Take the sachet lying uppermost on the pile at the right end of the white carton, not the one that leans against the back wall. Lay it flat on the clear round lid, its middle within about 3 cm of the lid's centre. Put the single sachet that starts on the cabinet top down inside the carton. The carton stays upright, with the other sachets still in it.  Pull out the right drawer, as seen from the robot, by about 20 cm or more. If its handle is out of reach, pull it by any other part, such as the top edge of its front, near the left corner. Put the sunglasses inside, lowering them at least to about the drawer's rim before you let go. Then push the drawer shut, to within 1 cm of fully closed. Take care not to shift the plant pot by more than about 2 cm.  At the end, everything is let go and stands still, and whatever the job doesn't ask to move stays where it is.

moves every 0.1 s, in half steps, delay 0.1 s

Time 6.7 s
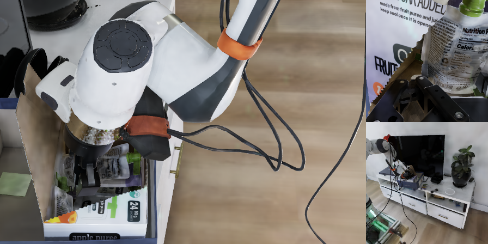C539 R457674430472590534518539410059e557536427

R501502503498498499460
R501502503498498499460
R502502501499498497460
R504502501
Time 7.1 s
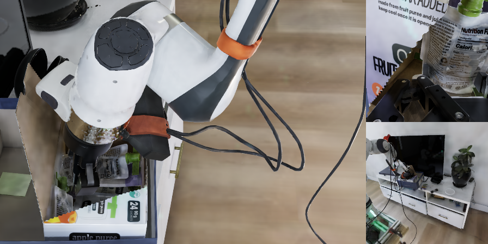C539 R456674430472590532518538409058e557537428

R504502501
R504502501
R504502501
R504502501
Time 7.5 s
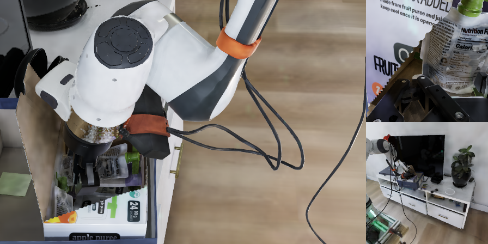C539 R456674430472591532519538410058e557537428

R504500501
R504500501
R504500501
R504500501
R504500501
R504500501
hold
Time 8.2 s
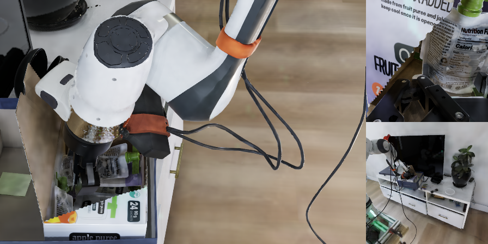C539 R456674430472591532520538410058e557537428

hold
hold
hold
R501490498501502509490
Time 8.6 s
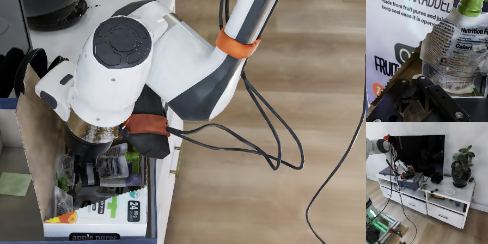C539 R456674430472591532519538410058e557537428

R500478496500502517490
R499464491500502528490
R497452486499500536490
R497436480497498542490
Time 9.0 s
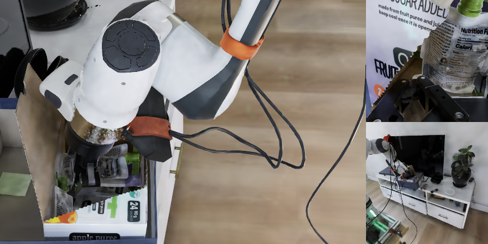C539 R456674430467589533516540410058e558536425

R498424473496498543490
R499414463494498543490
R503412454493500540490
R504414446492500538490
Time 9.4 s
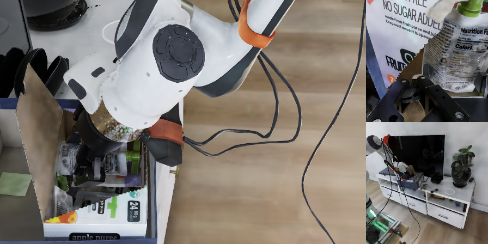C539 R455666429450580533508543410058e562534412

R507424445491498533490
R505446455493498523490
R506438464493498512490
R508426469493498506490
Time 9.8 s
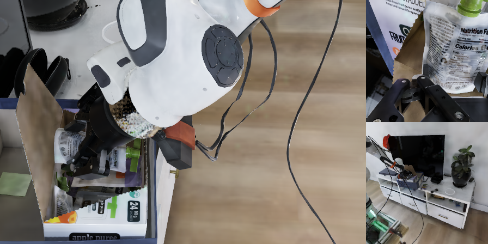C539 R456656423438571533501543410058e570534396

R515414484493498497490
R524402494492500493490
R527408525491498486490
R528418554489498483490
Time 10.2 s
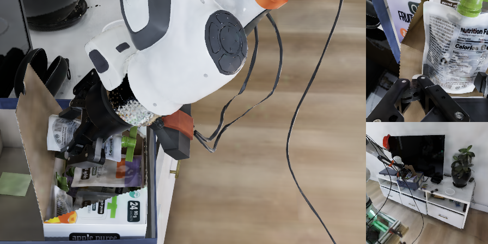C539 R455648423437570534500544410058e573530396

R520440602484498476490
R510456633477498472490
R501468655474498473490
R493466665473496475490
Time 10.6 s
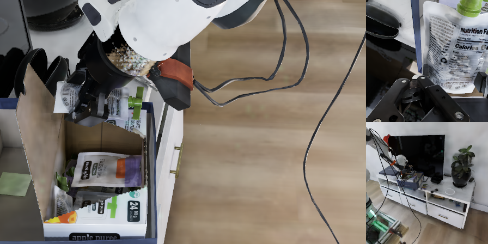C539 R457644441447578532503540408058e570520413

R491468664479496483490
R492476656483494489490
R495488650489494496490
R492502647492494499490
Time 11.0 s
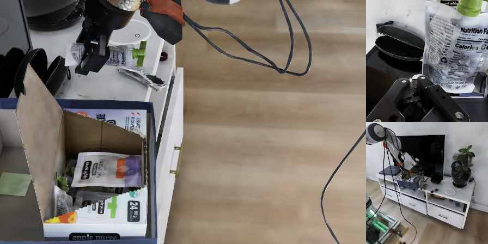C539 R457644471456586525507531405058e567515445

R489510648495494502490
R483520652496494505490
R480526660497496507490
R477530663497496507490
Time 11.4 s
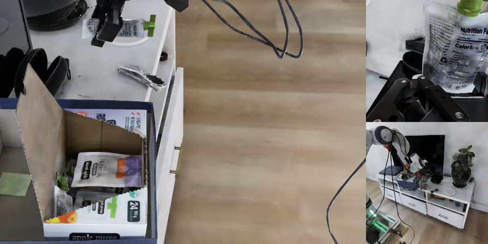C539 R461648500460588523508529405058e569520466

R474530666498496510490
R470528669498496510490
R471528673499496508490
R470528675499498508490
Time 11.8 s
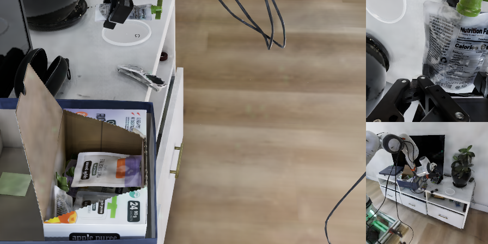C539 R463654526459589522509528404058e573530484

R468534670501498509490
R465542665500498511490
R460558641500498511490
R454570622500498511490
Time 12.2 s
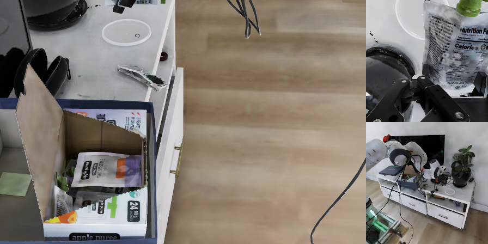C539 R464659549460589521509527404058e578542497

R452584595503500510490
R451592575505500510490
R454580553505500509490
R457562539505500509490
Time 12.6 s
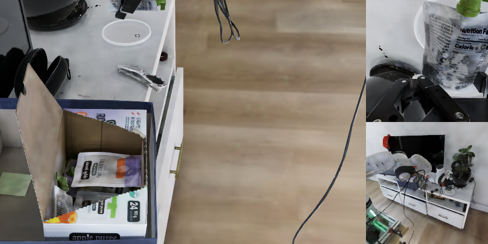C539 R463672562459589519510525404057e580562501

R461544528508502507490
R463530522508502507490
R468522515508502507490
R470518512506500507490
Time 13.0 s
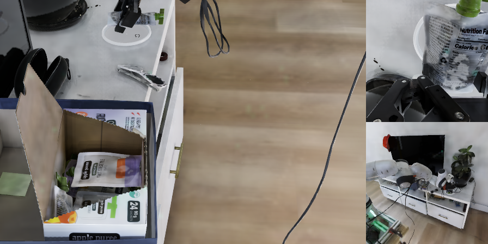C539 R461682565458589519510525404057e579576498

R473506509507500505490
R475496509507500505490
R476488508507500505490
R476484506507500505490
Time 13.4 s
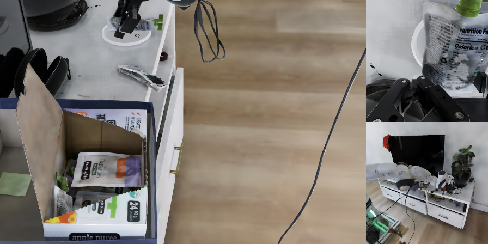C539 R461685565457588519509525404057e578582496

R477484504507500505490
R478486502507500505490
R480488501505500504490
R487494501
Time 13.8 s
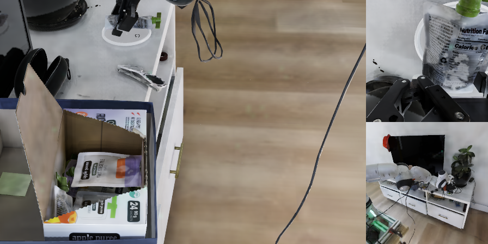C539 R459684566457588520509526404057e577582495

R495498502
R500500504
R502502505
R502500505
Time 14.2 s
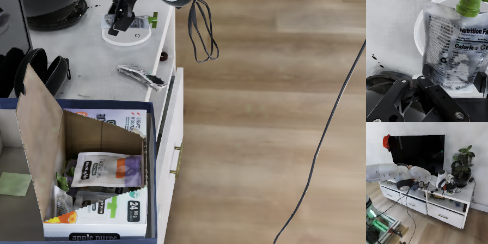C539 R458683566456587521509527404057e577584494

hold
hold
hold
hold
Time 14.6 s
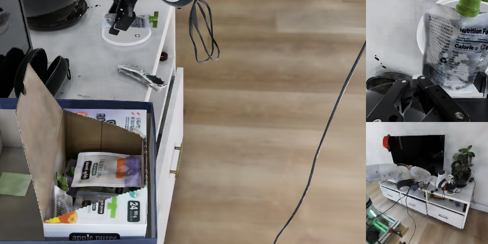C539 R458683566455587521509528404057e577584494

hold
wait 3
R501500498500500500529
R501500498500500500529
R501500498500500500529
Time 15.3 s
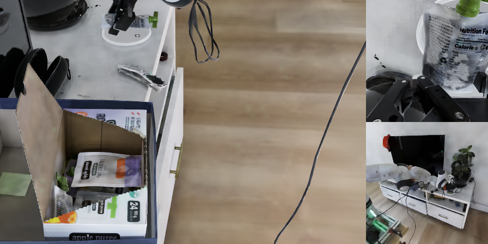C539 R458683566455587522509528404061e577584494

R501500498500500500521
R503502497501500498512
R503502497
R503502497
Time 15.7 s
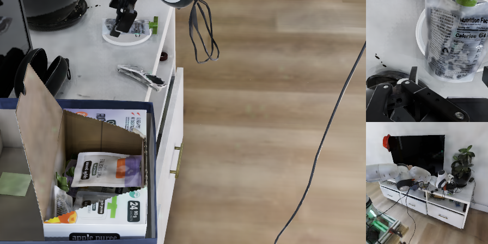C539 R458683566455587522509529405086e577584494

hold
hold
hold
R500496500
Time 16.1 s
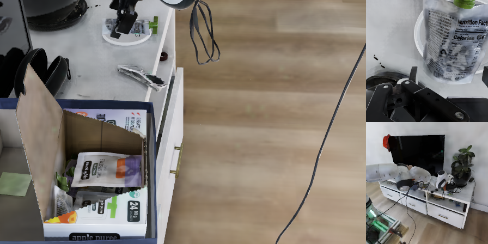C539 R458684566455587522509529405086e577584494

hold
hold
R510484497
R518470492
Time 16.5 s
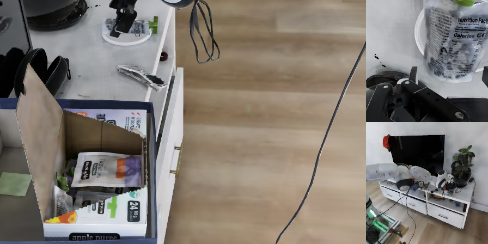C539 R458683566455587522508529405086e577582495

R531452476498500499500
R544438459496498499500
R552446417488496497500
R555460377483492495500
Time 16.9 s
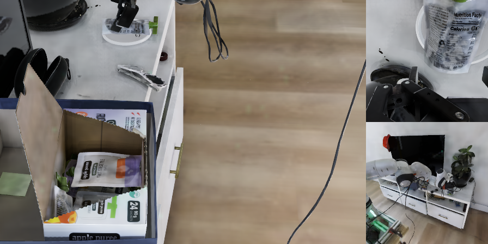C539 R459677564454586523507529405086e578572498

R556474335476490495500
R554482308474488496500
R553484295471488497500
R550482292473488498500
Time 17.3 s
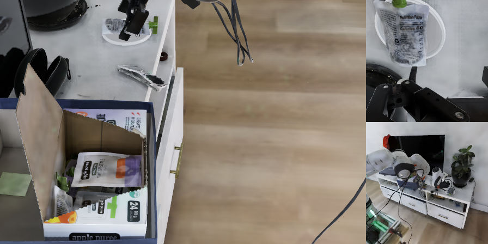C539 R466675544455588512510519402086e580555501

R546478295473488498495
R540474294472488500495
R533472296474486501500
R528470298473488502500
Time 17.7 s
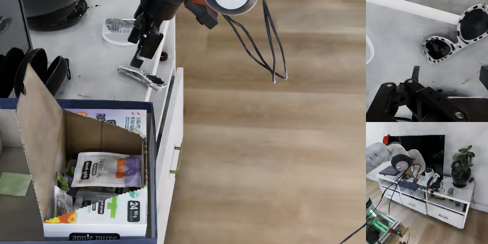C539 R474676516456590498514505401081e580544500

R517476320477488504500
R509482340479490505500
R488498377486492503500
R471514405492494503500
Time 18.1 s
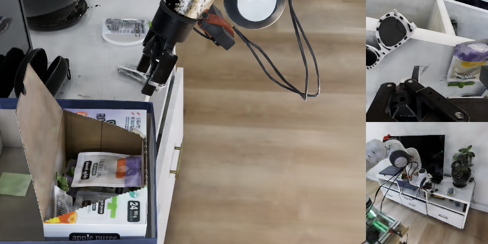C539 R480677491457589486518493402081e580539498

R455518433498496506500
R446522451500496506500
R449516467502496507500
R450508480502498507500
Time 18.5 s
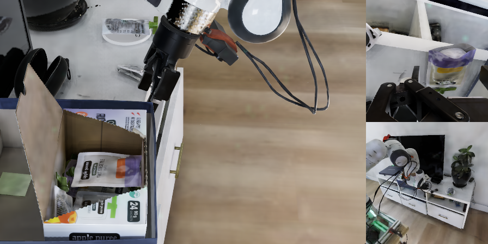C539 R481680482458589483519490402081e577539495

R452502490501498509500
R454498492501498509500
R454498491501498509500
R453498488500496506500
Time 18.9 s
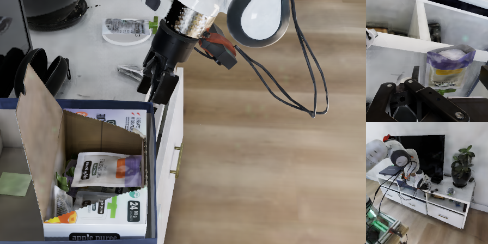C539 R480681482458589483518490402081e576540494

R458500486500496506500
R468500488
R481500493
R494500500
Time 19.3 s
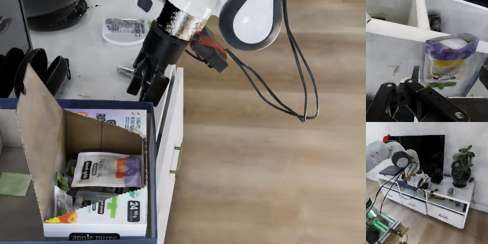C539 R475680480456588483519491402081e574543493

hold
R505498504
R507498503
R508498501
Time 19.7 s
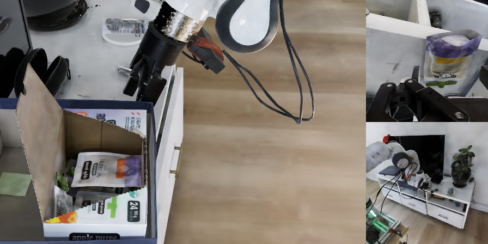C539 R474681480455588483520491402081e574544493

R506498500
R507498498
R506498496
R506500496
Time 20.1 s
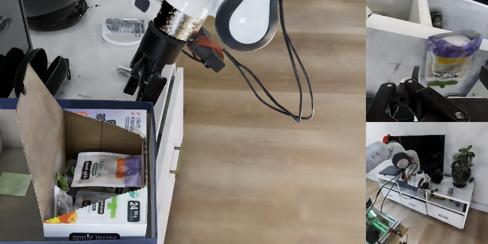C539 R474680481455588482520491402081e574544494

R506500496
R505498498
hold
R502496501
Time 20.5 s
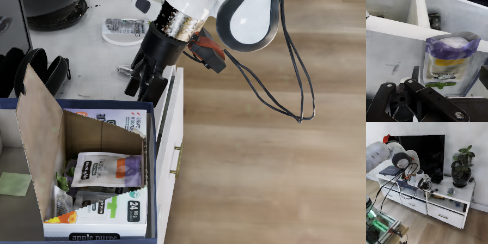C539 R475681480456588482520490403081e575544494

R501496503
R501496503
R501496503
R500496500
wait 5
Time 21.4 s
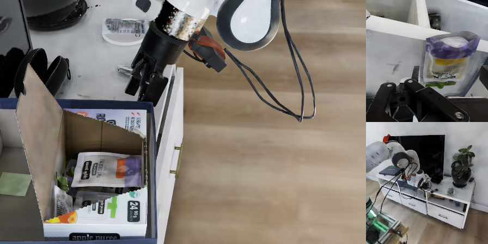C539 R475680480456588482520491403081e575543494

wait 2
R494512498
R489524496
R485534494
R481544493
R476548495
R474550501
R477542504
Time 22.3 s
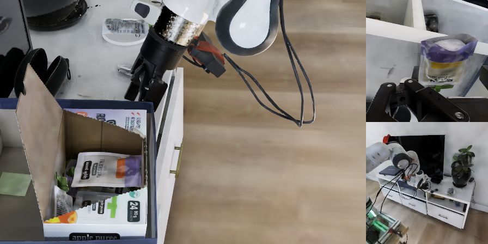C539 R474683478456588481521490403081e574546493

R480534507
R484528509
R486522509
R488520508502500501460
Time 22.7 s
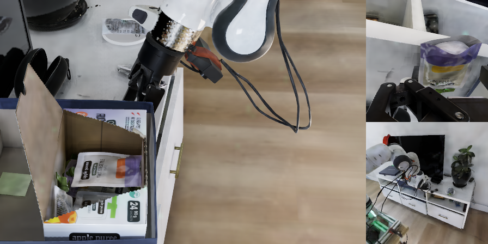C539 R473685478456588481521489403081e573548493

R489520506502500501460
R490520505503500499460
R492516503502500501460
R495510502502500501460
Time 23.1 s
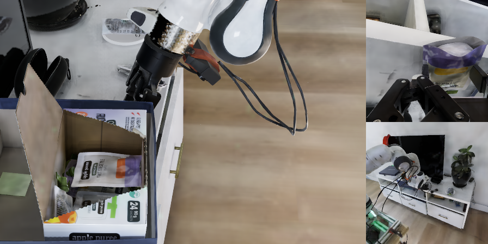C539 R472686479456588482521490403055e572549493

R499510502500500500460
R502508501500500500460
R502508501500500500460
R504508501
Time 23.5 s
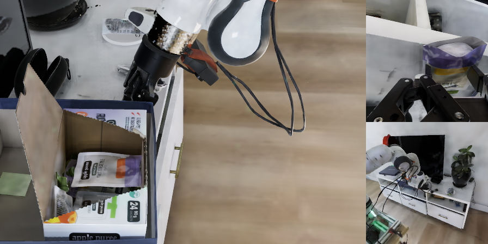C539 R471686479455588482521491403052e572549492

R504508501
R504508501
R504508501
R504508501
R504508501
R504508501
R504508501
R504508501
R504508501
R504508501
R504508501
R506490502
R509470504
R517426507
R523384511
R531344508
R540322503
R545336490498500495490
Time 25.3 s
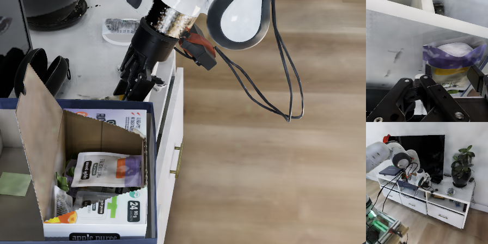C539 R470676481453587483521492403052e574542493

R549360479498502493490
R547392469496520488490
R542416465494540483490
R533424459494560478490
